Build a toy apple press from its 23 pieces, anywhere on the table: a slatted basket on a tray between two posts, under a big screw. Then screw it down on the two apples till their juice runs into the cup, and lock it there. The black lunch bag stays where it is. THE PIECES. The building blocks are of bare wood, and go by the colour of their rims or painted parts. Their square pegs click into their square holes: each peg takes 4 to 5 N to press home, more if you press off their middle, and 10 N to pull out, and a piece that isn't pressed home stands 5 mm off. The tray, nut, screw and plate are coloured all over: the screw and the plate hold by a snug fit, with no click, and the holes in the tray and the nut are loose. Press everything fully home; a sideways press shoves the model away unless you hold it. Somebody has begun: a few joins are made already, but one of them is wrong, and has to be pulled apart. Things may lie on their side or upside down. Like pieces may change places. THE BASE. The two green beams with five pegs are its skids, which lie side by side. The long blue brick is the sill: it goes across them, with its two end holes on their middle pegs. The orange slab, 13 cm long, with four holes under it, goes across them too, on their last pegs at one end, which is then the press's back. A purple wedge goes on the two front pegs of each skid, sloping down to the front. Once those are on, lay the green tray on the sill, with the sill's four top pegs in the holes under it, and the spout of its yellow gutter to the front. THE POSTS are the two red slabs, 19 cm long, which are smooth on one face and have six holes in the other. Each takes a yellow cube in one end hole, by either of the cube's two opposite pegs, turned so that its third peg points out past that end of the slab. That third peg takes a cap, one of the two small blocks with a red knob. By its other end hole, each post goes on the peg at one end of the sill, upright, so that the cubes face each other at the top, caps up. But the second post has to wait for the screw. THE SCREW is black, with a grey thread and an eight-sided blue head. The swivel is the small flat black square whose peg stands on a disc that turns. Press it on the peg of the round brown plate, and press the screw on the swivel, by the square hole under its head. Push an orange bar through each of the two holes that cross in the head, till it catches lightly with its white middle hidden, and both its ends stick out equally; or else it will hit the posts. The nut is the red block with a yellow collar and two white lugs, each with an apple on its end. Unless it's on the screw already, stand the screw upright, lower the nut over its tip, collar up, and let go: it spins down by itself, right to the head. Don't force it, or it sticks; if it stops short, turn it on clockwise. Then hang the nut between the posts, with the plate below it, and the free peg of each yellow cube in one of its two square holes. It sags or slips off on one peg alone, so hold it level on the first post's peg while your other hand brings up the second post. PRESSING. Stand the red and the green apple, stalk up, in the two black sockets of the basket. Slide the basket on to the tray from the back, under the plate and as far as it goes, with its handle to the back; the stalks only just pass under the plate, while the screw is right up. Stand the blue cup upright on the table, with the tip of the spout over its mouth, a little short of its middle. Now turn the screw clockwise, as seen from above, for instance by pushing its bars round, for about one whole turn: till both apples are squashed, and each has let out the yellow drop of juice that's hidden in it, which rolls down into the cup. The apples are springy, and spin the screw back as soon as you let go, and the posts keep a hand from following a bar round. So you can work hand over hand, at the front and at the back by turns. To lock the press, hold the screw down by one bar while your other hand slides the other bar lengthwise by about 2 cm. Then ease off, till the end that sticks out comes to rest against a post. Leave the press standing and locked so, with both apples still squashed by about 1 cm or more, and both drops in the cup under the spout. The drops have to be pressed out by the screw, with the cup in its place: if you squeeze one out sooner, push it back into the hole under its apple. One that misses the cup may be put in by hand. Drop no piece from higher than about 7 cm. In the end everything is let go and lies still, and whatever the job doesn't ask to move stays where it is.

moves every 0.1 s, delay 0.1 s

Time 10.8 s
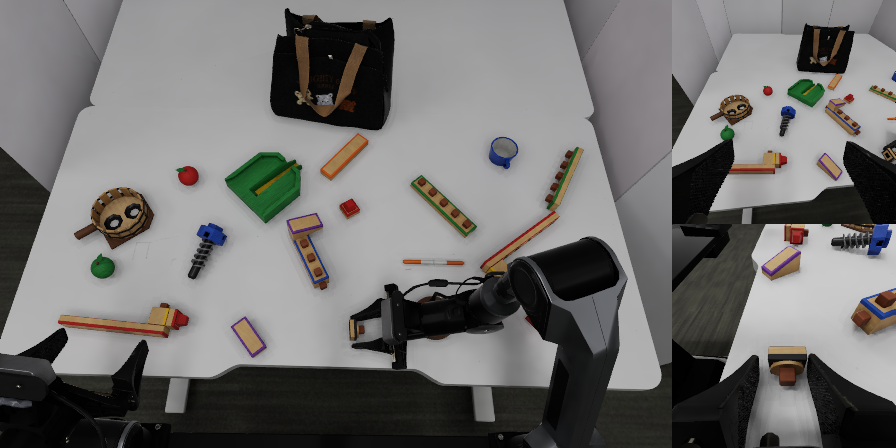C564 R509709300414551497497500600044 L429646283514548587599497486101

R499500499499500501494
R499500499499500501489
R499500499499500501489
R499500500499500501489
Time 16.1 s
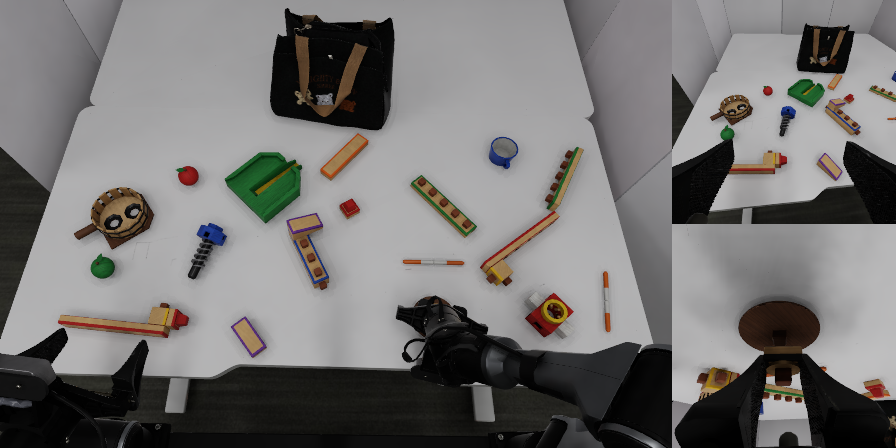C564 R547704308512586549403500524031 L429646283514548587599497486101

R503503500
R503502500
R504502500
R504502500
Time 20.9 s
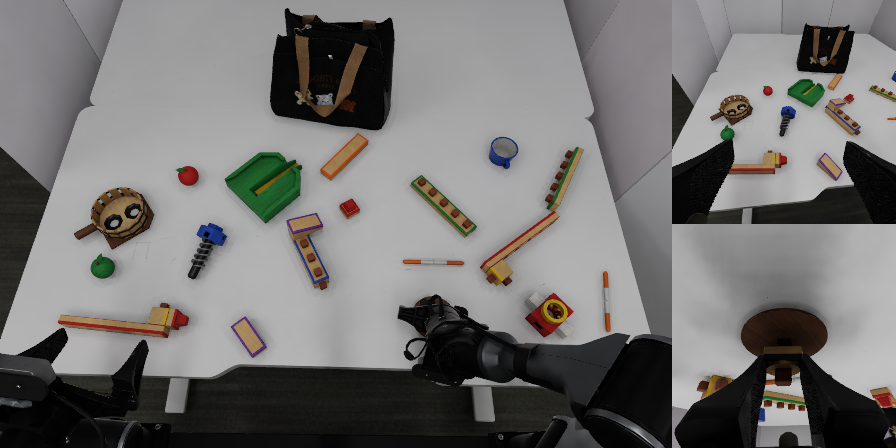C564 R548706308513588546403501525031 L429646283514548587599497486101

hold
R499501500
R498501500
R498502499499500501500
R498503499
R499504499
R500505499
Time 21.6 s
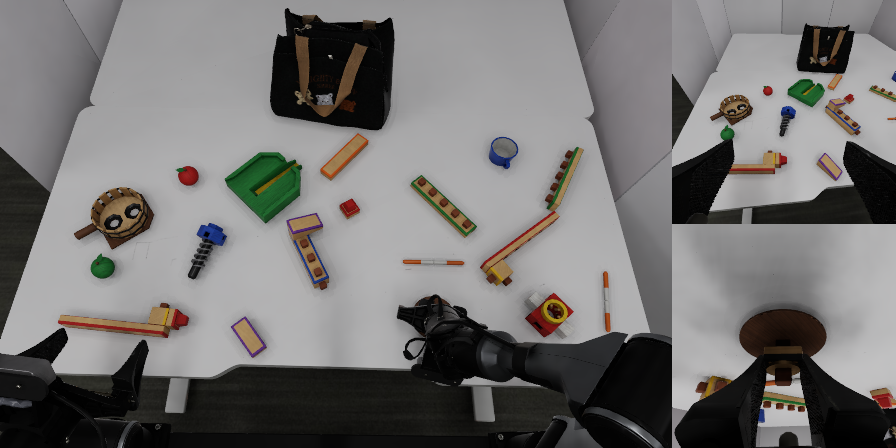C564 R547706308513588546403501525031 L429646283514548587599497486101

R500506498
R501507498
R502507497
R502507496
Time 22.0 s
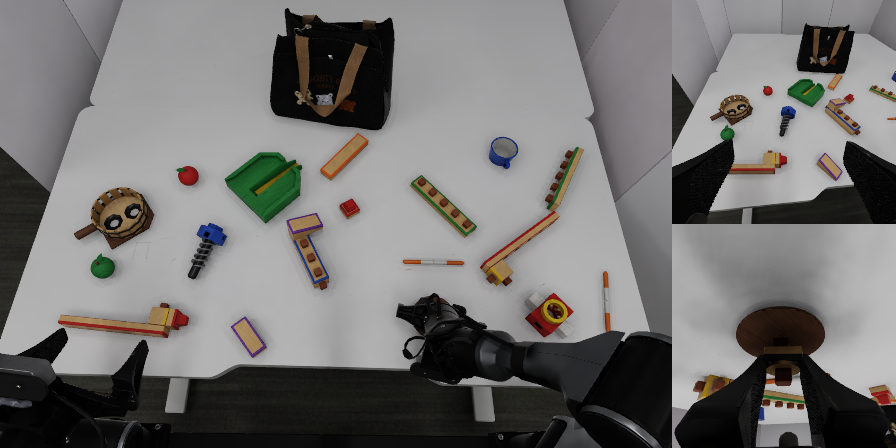C564 R547706309512587548403500525031 L429646283514548587599497486101

R502507495
R502507495
R502507495
R502507495
R502507495
R502507495
R502499493497500499500
R502492491497500499500
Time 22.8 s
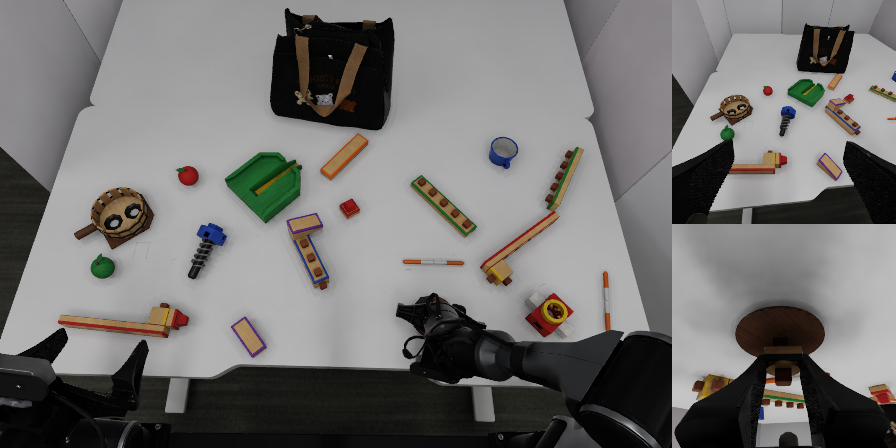C564 R547706310512587548403500525031 L429646283514548587599497486101

R502493491497500500500
R502494493
R501500497
R501504498
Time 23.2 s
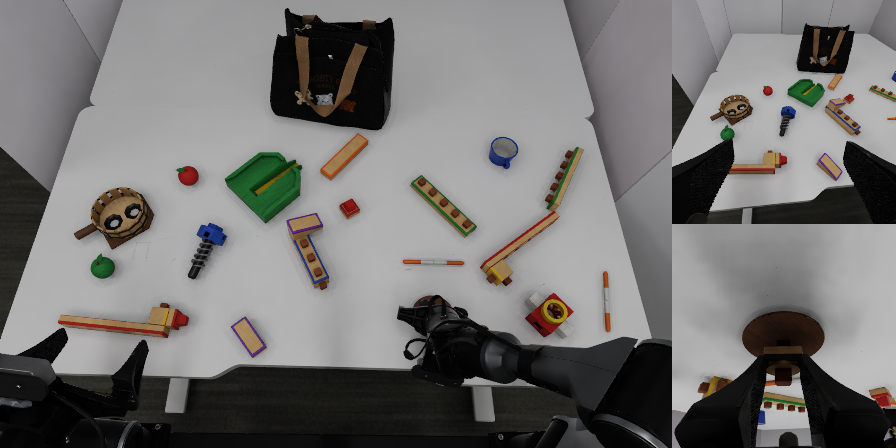C564 R547705307512589545403500526031 L429646283514548587599497486101

R502507497
R502509496
R502508495
R502506495
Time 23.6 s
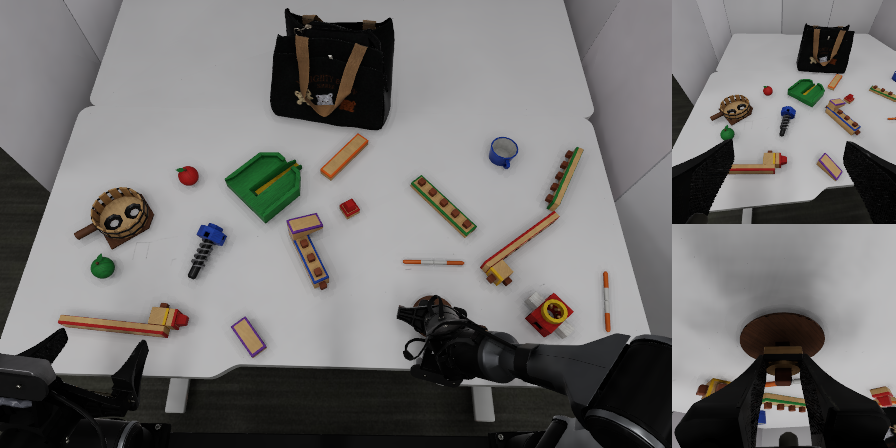C564 R547707308512588546404499526031 L429646283514548587599497486101

R502505496
R502505497
R501505498
R501505499
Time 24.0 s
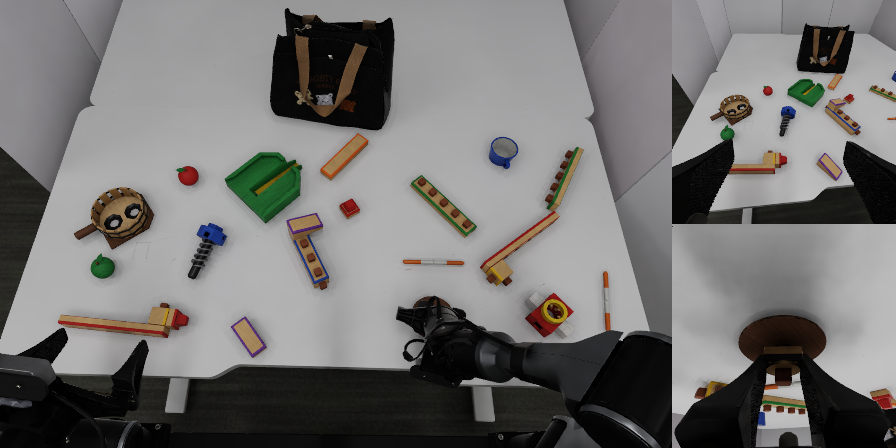C564 R547708308511588546403499526031 L429646283514548587599497486101

R501504498
R501504498
R501504498
R501504497
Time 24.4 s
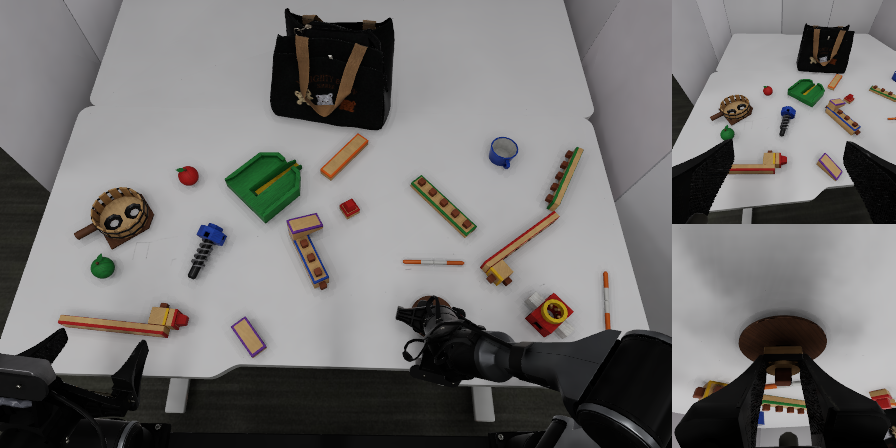C564 R547708308511588546403499526031 L429646283514548587599497486101

R501504497
R501504498
R501504497
R501504497
R501506498497500499500
R500507498496499499500
R501509497496500499500
R502510495496500499500
R502509494497500500500
R503508493497500500500
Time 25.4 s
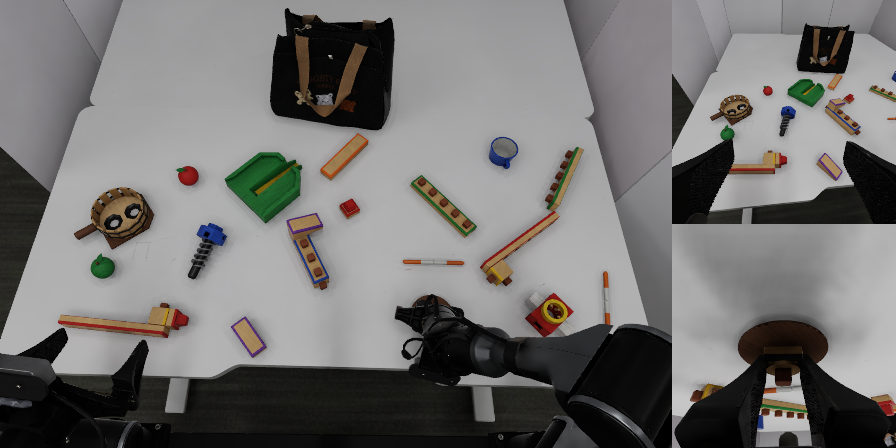C564 R547709308512589544403501525031 L429646283514548587599497486101

R503508492497500500500
R503508492496500500500
R503508492496500500500
R503508492496500499500
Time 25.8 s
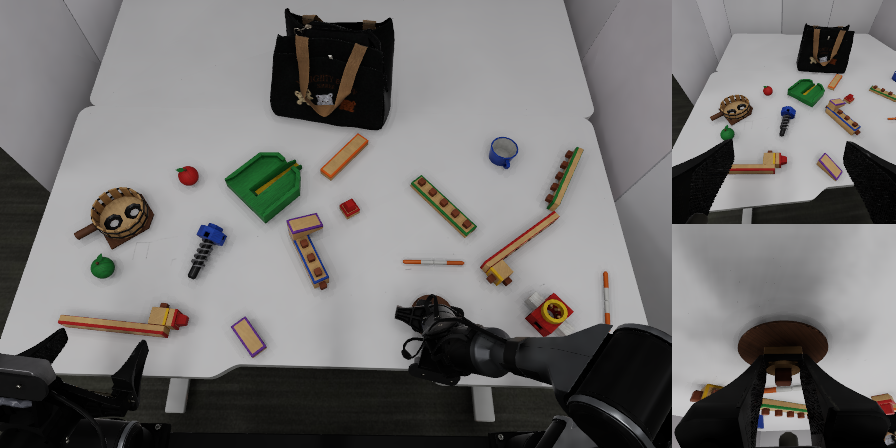C564 R547709309512589545403500525031 L429646283514548587599497486101

R503506494497500500500
R502504497498500500500
R502502499499500499500
R501500500500500500500
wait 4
R501501500500500500519 L499501508494500501500
R501501500500500500519 L498502515489499502500
R500488493500500499511 L497502527483499503500
R499474486 L496500534481498504500
